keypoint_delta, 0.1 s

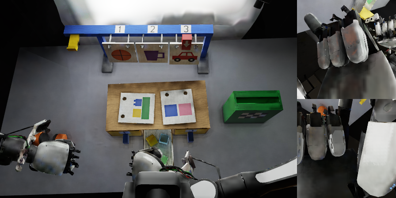R -22 751 63, 0 99 -10, 94 -3 -35, 30, tips 40 102 69, 43 46 74, 26 76 4, 40 74 -8, 53 73 -26. L -331 783 93, -9 94 -32, 98 2 -21, 31, tips 36 -102 71, 36 -45 73, 20 -73 12, 33 -72 -2, 47 -71 -16. Camera 862, -7 93 35, 100 7 0

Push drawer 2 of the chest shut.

R496498468504501509498503517t500501500i500499500 L500500500496500501505500499t500500500i500500500
